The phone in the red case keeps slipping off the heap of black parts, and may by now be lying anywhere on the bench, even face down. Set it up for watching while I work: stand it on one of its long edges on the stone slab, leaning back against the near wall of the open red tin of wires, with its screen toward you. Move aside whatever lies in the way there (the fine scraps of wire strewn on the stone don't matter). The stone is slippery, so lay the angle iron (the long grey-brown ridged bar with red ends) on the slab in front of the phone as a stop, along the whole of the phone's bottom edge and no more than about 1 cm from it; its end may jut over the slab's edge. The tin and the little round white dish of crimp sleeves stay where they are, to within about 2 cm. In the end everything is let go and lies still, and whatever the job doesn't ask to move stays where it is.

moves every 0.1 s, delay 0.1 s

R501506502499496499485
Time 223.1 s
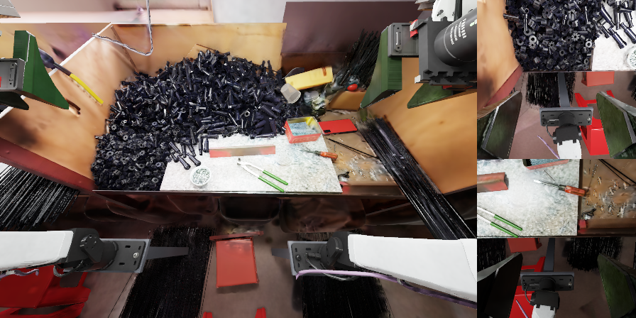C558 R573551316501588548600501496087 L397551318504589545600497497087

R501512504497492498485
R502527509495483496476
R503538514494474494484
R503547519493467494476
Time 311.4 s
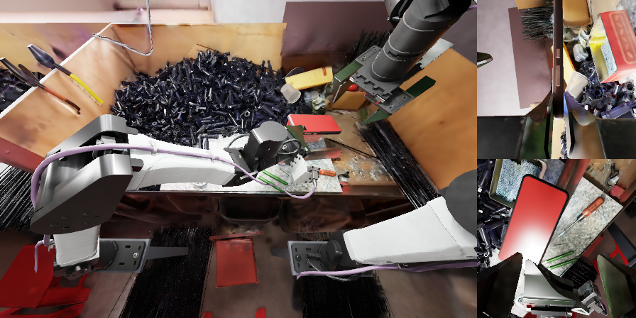C558 R572565326524593527560508420086 L548586329585517550483598497011

R513468482506451493500 L504497505473504492490
R512471483507452492500 L506497504465506491490
R511474485507454491500 L505497507460506490490
R509477487507458491500 L503500506457506492490
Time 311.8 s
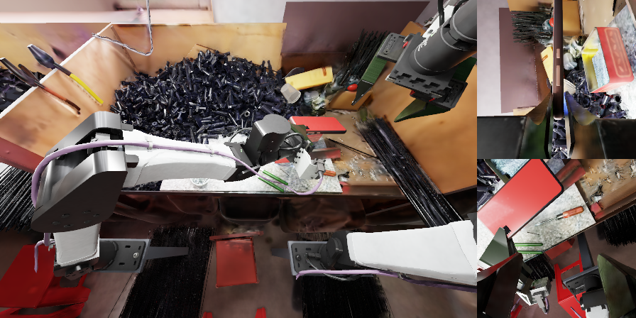C558 R576556318514591539588506453086 L550585330588520543491596474011

R508480489506463492500 L502503503455506493490
R505485494505472494500 L502507499454507494490
R502488496505479495500 L502511496453507495490
R499491499504486497500 L502514494453507497490
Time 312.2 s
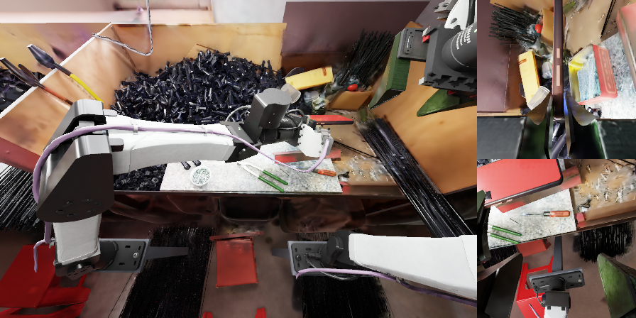C558 R579553315508589545598502480086 L551580334592523532500582442011

R499492500504491498500 L501519494452507498490
R499493500503495499500 L501526493452507500490
R500494501503497500500 L500536493451507502490
R500494501503498500500 L499545494449506505490
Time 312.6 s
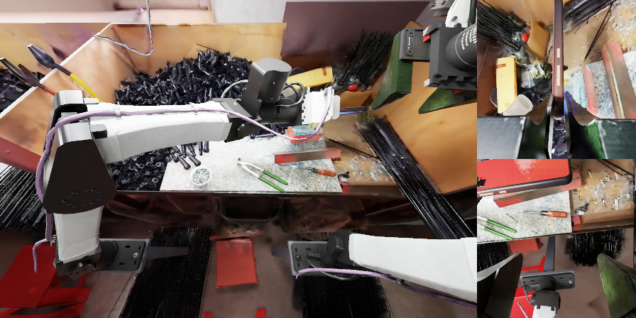C558 R579552315506589546599500486086 L553573335596521520504558418011

R500494501503499500500 L497548495448505506490
R500494501 L495546499449503506490
R500494501 L493542502451501505490
R500496501 L492544505454500506490
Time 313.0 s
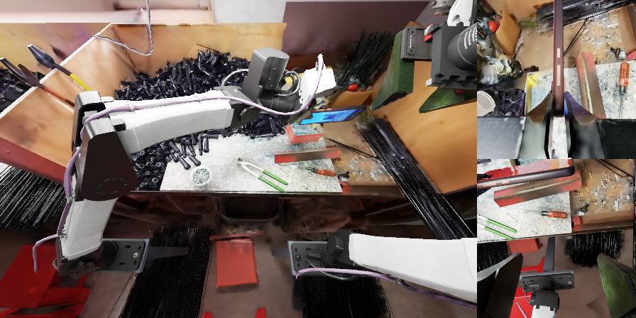C558 R579551315505588547599501487086 L553577338597524510504524403011

R500498501 L492548507457499506490
L492555504463499508490
L492560501468500509490
L493561496473501510490
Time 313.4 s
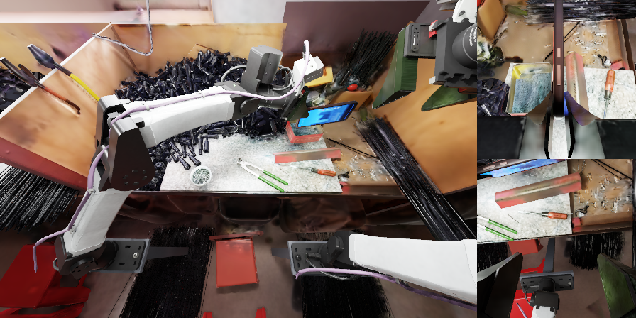C558 R578551315505587548599501487086 L552582343596526507508498400011

L494557495478502510490
L494552495481502509490
L493547495483502508490
L492544495484502508490
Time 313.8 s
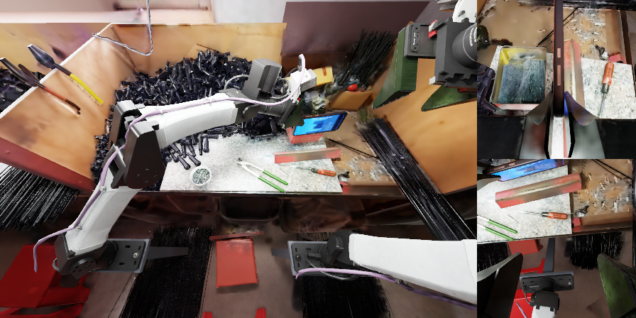C558 R578551315505587548599501487086 L553591343595530506509490401011

L492543496485502508490
L491541496486502507490
L491539495486502507490
L491537495486502507490
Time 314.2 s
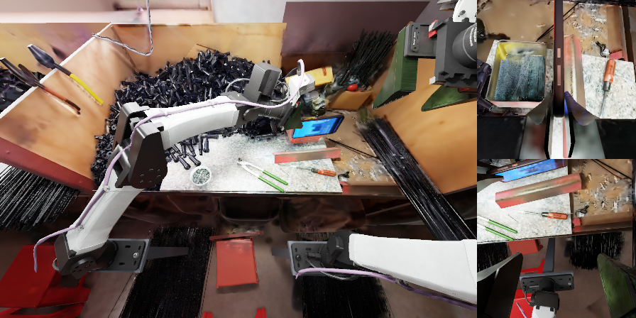C558 R578551315505587548599501487086 L553593343595531505509489401011

L491536494486502507490
L491536494487502507490
L491536494487502507490
L491536495487502507490
L492534495488502507490
L493525495490501505490
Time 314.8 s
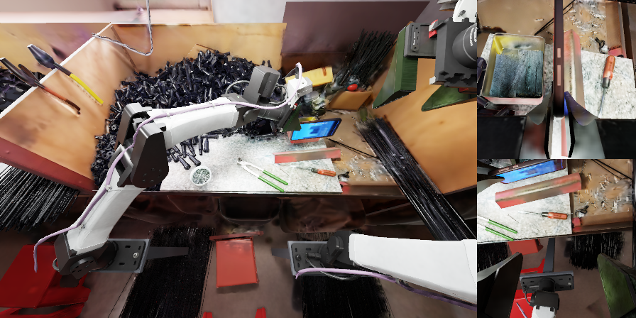C558 R578551315505587548599501487086 L551599343594534502509482402011

L496510495494501503490
L500496496
L502492497
L502491499
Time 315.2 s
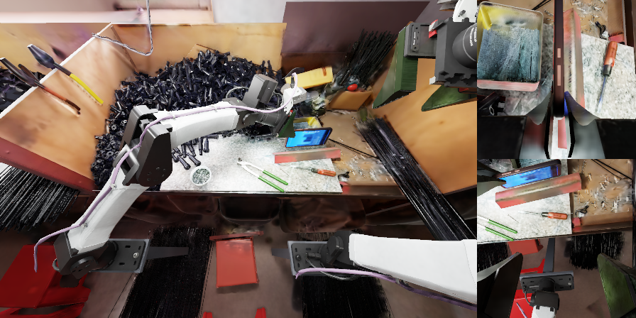C558 R578551315505587548599501487086 L550604342593538500509476403011

L502491500
L502492500
L502494500
L501495500
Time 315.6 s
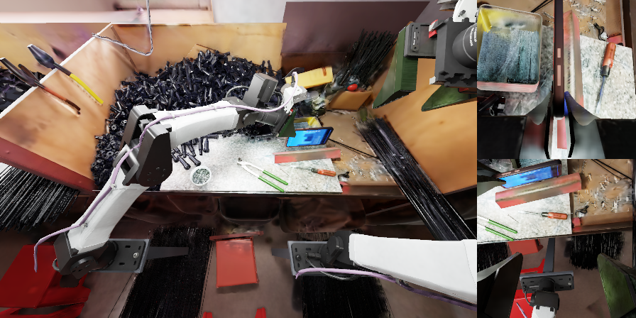C558 R578551315505587548599501487086 L550603342593537500509476403011

L501496500
L500497500
L500497500
L500497500
L500498500
L500497500
L500497500
L500498500
L500498501
L500498500
L500498501
L500499502500500498490
L500500503
L501502503500499496490
L501505504499499495490
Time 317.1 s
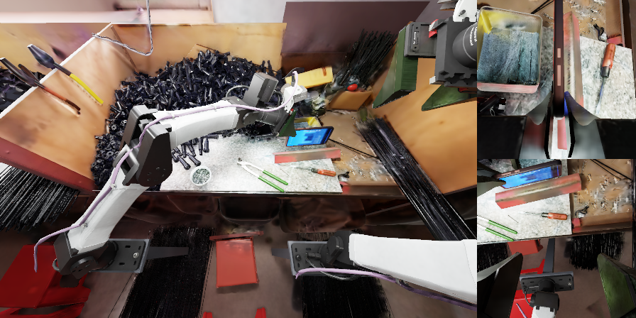C558 R579551315505587548599501487086 L550603342593537500509477403011

L501508504499499495490
L500511503498500496490
L499513504499500496490
L498515504498500497490
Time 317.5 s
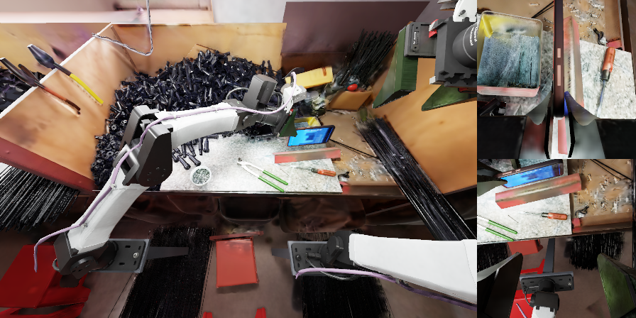C558 R579551315505587548599501487086 L551602342594533500508477403011

L497519503
L497519503
L497519503
L497520502
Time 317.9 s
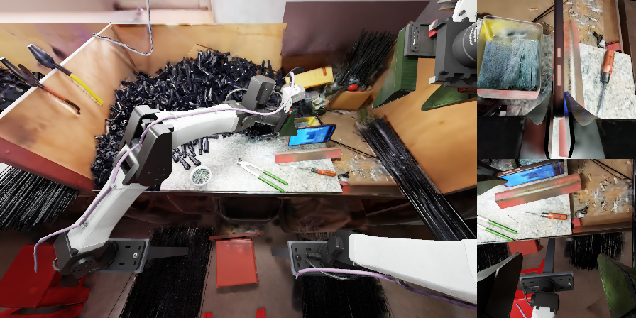C558 R579551315505587548599501487086 L551602343595531500508477403011

L497521502
L496521502
L496521502
L496521502
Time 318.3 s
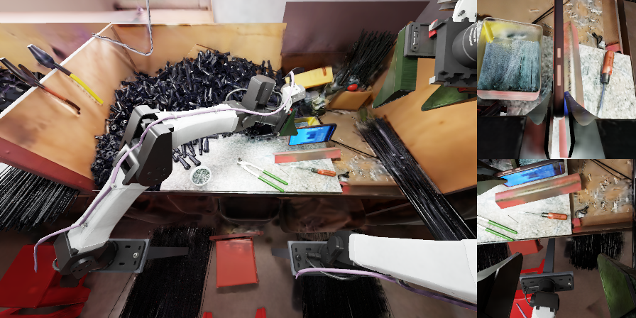C558 R579551315505587548599501487086 L551603343595531500507477403011

L497518502
L498514502
L500512501
L500513499
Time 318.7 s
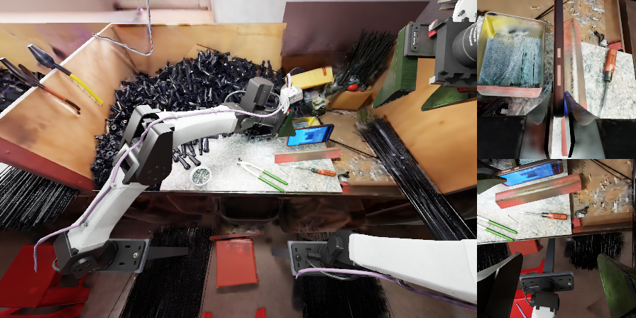C558 R579551315505587548599501487086 L550604344595530500508476403011

L500512498
L500507498
hold
L501498499
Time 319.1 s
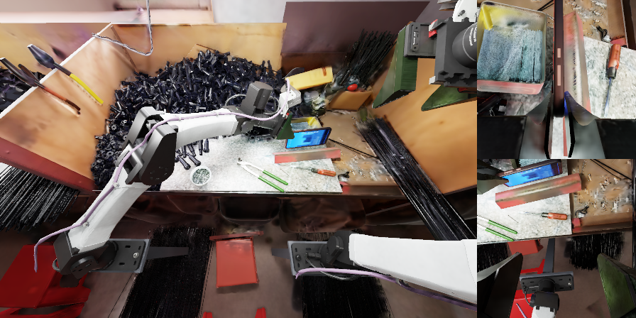C558 R579551315505587548599501487086 L550608343595531500508475404011

L501498499
L500498499
L500498499
L500498499
L500498499
L500498499
L500498499
L500498500
L500498500
L500498500
L500498499
hold
L500501500
L500504501
L500504501
L500507500500500501490
L500510500
L500511500499500502490
L500514501
L500517501
L500519501
L500518500
L501518500499500502490
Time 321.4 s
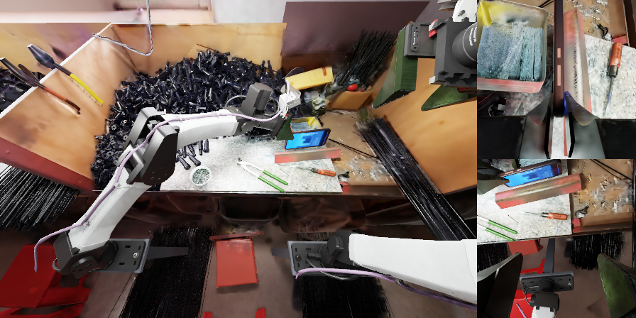C558 R579551315505587548599501487086 L550610343595532500508474404011

L501518501
L500520501499499502490
L500522502498499503490
L500522501498499503490
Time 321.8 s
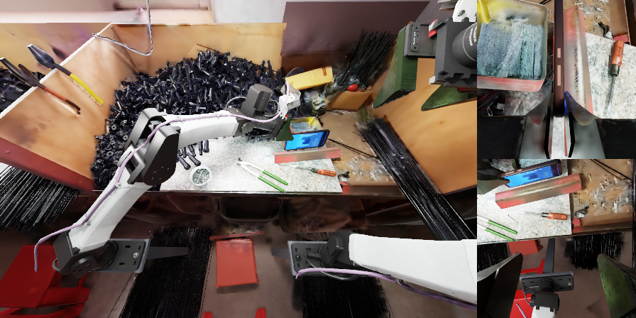C558 R579551315505587548599501487086 L550610343595532499508474404011

L500521502
L500521502498499503490
L500521502498499503490
L500521502
L500500500500500500490
L500500500
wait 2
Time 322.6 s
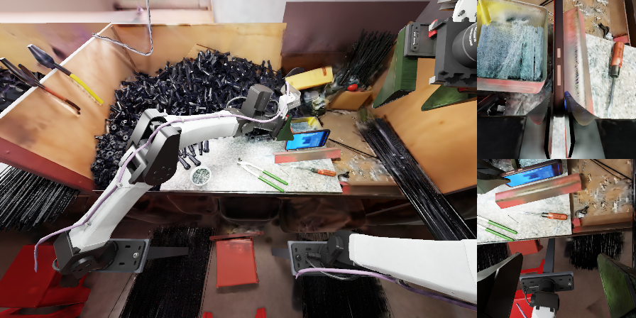C558 R579551315505587548599501487086 L551610344595532499508474404011

L499500500498500500490
L499501500496500500490
L499501499495500500490
L500500498495500500490
L500500499495501500490
L500500499496501500490
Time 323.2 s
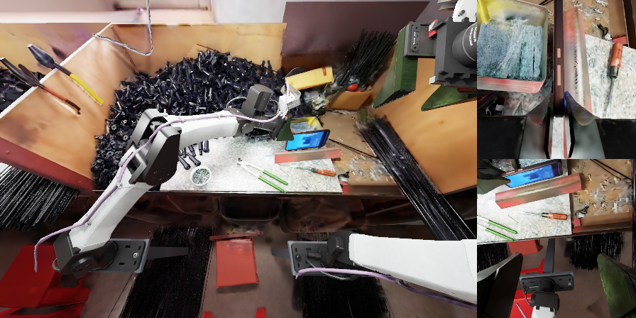C558 R579551315505587548599501487086 L551610343595532499509472405011

L500500499497501500514
L499500499498500500509
L499500500498500500507
L498501501
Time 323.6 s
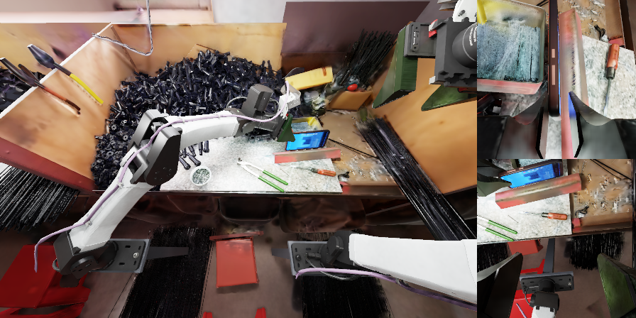C558 R579551315505587548599501487086 L551610343595531498508469405020

L498501501
L499502501
L499502501
L499501503
L499501504
L499502506
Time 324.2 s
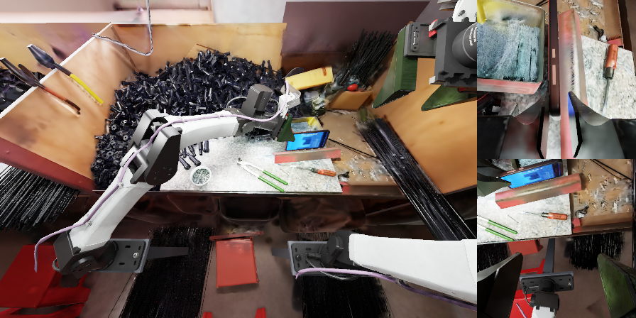C558 R579551315505587548599501487086 L551609343595530498508469405020

L498504506500499501500
L498506504
L498507502
L499507501
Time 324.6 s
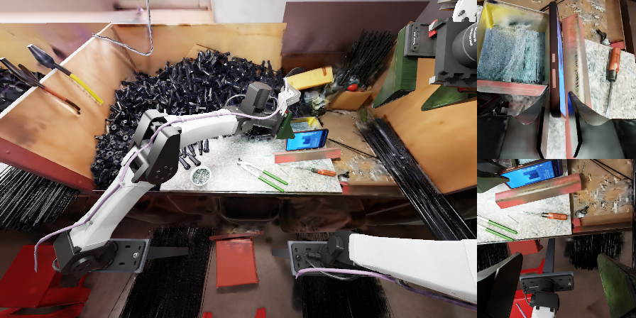C558 R579551315505587548599501487086 L551609345596529499508470405020

L499507500
L499507500
L499507499
L499507499
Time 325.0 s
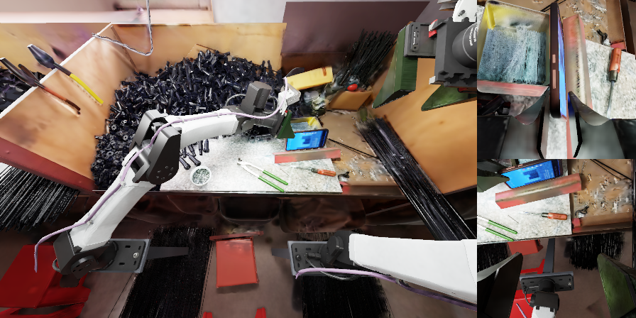C558 R579551315505587548599501487086 L551609346596530499508470405020

L499506499500500501508
L499506499500500501508
L499504499500500501505
L499504499
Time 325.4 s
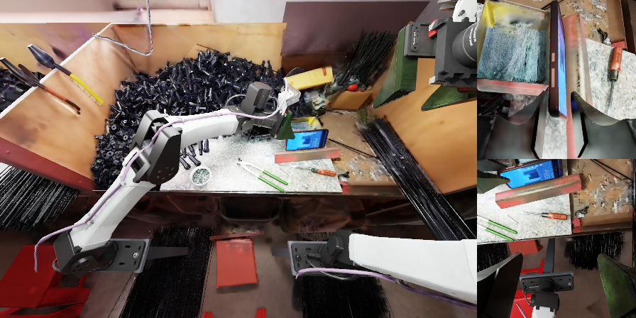C558 R579551315505587548599501487086 L551609346595530499508469405027

L499504499
L499504499
L499504499500500500507
L499504499500500500507
L497502499500500501506
L496497501
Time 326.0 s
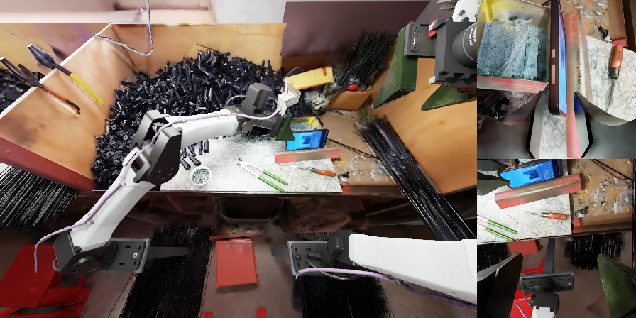C558 R579551315505587548599501487086 L550611345595531498509468406034

L490490503500498500500
L483484505500497500500
L475472506501495501500
L473447510504494498500
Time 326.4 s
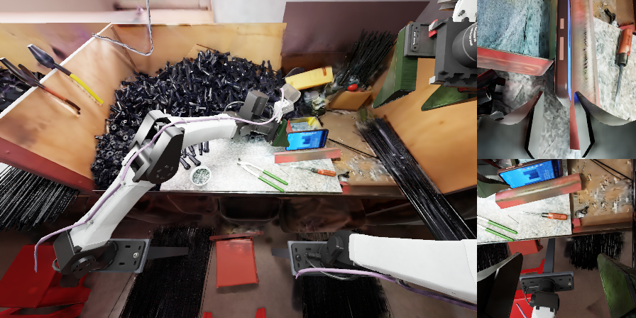C558 R579551315505587548599501487086 L546619343593537497511464408035

L473432505507491499500
L474426498510489500500
L480427484513488502500
L484430476515487504500
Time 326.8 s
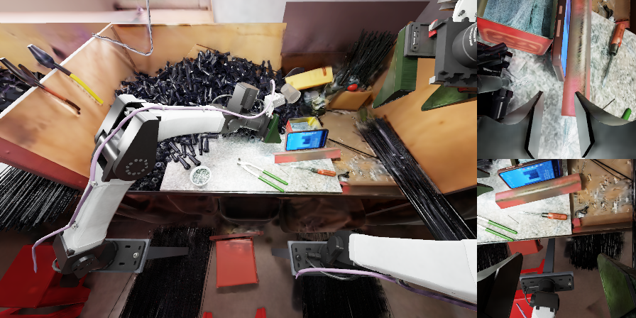C558 R579551315505587548599501487086 L535607342591541505521465409035

L488437467517486506512
L488443460518486507512
L480448461518486508519
L471450467517484508512
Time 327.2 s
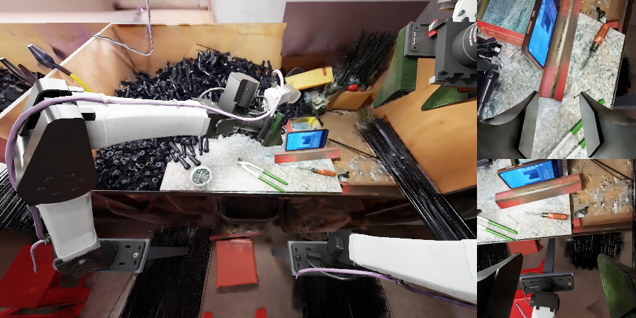C558 R579551315505587548599501487086 L532596330587546516530476407049

L457452479514484507519
L447454487510485505512
L440460506501488501507
L438466519494491498500
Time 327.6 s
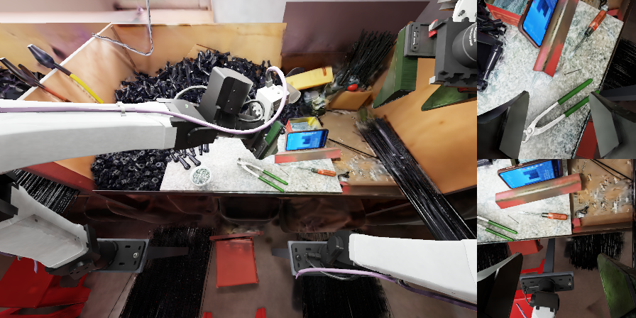C558 R579551315505587548599501487086 L519585319581551529540487409070

L437473530489492496500
L438479526486493495500
L450481511486496494500
L460479502488498493500
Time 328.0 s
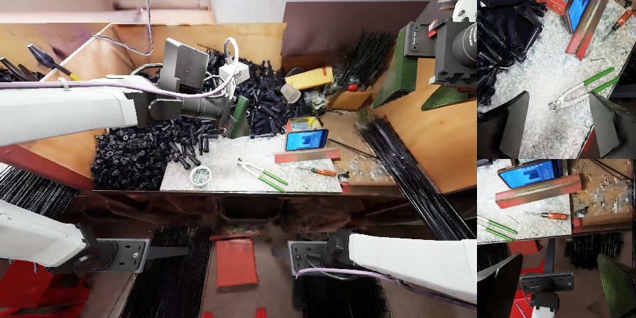C558 R579551315505587548599501487086 L498582334578553534552478417070

L473478495491500494500
L482479493494500494500
L492480490496501495500
L497479490499501495500
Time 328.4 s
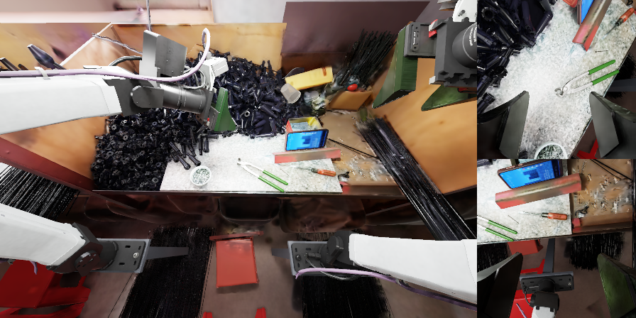C558 R579551315505587548599501487086 L491582335578554531552470420070

L498479490500501496500
L498478492501500496500
L497478493501500496500
L498478493501500496500
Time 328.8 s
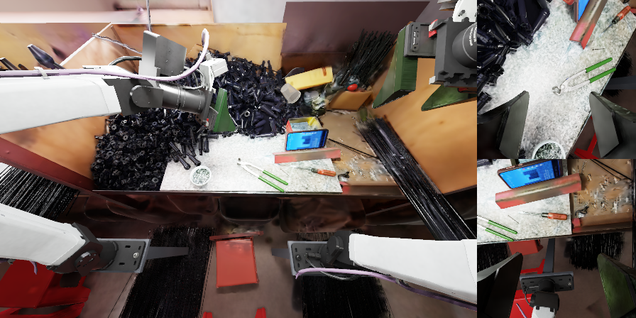C558 R579551315505587548599501487086 L491581334579554529551468420070

L498481494501500496500
L498488497
L499497499
L499503501
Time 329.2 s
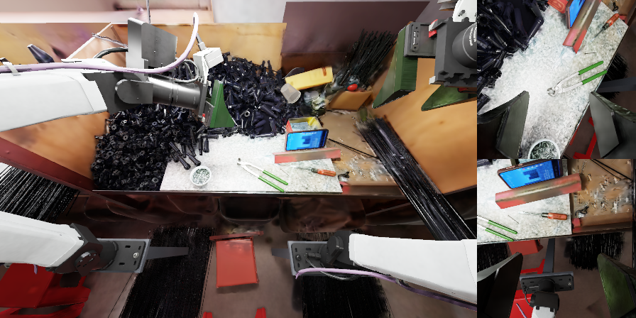C558 R579551315505587548599501487086 L490575333581550530550468419070

L500504501
L500504501
L500504501
L500504500
L500503501
L500503501
L500502501
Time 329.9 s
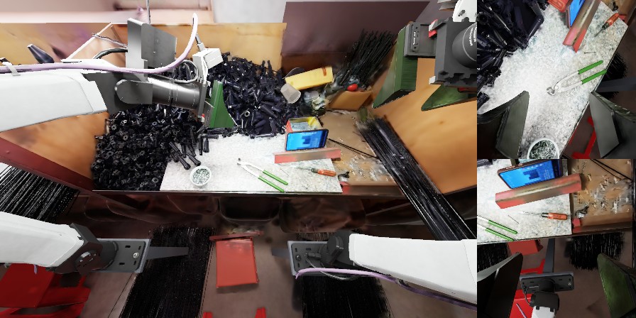C558 R579551315505587548599501487086 L490576333581551530550467420070

L501502501
L501502501
hold
hold
L501502501
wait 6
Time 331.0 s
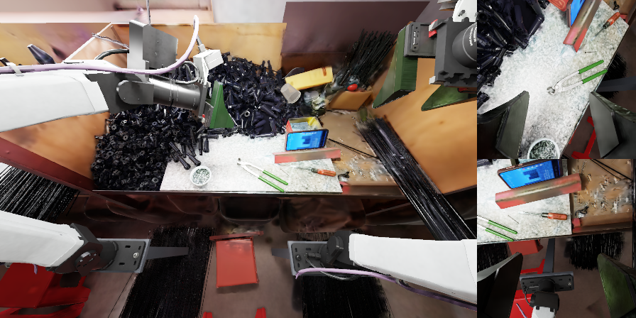C558 R579551315506587548599501487086 L490577333581551530550467420070

hold
hold
hold
hold
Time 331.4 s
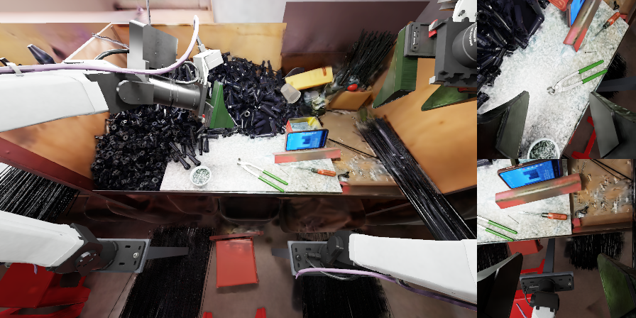C558 R579551315506587548599501487086 L490577333581551530550467420070

hold
hold
hold
hold
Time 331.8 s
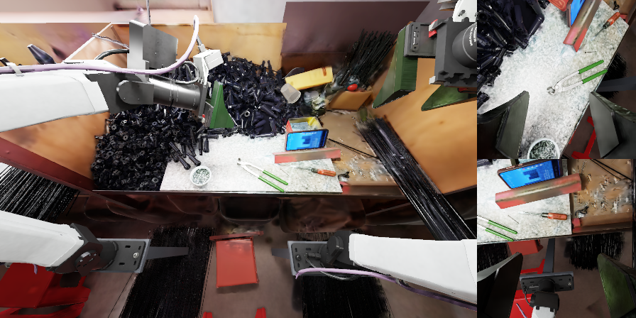C558 R579551315506587548599501487086 L490577333581551530550467420070

hold
hold
hold
hold
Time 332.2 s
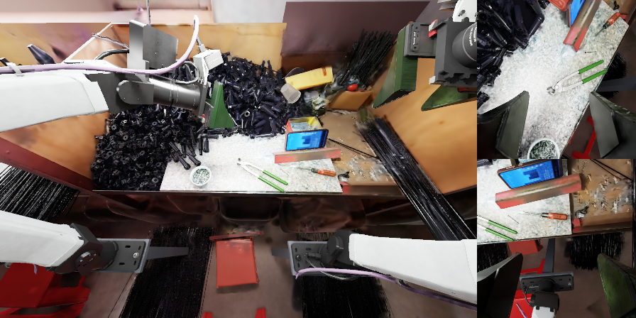C558 R579551315506587548599501487087 L490577333581551530550467420070

done
